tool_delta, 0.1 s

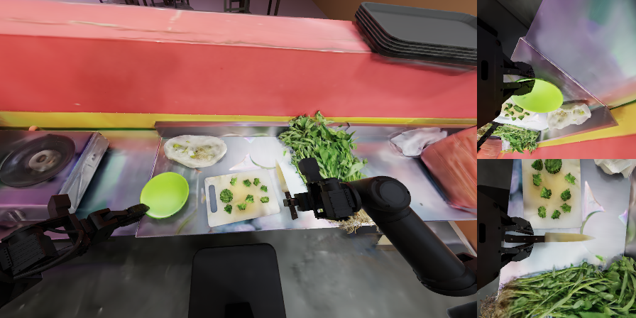R 249 588 140, -3 98 21, 99 0 16, 23. L -307 576 99, 40 79 46, 56 -61 56, 5. Camera 640, 5 87 49, 100 -6 0

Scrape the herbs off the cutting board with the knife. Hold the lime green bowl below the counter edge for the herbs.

R500499499500500500477 L502502499499501500495
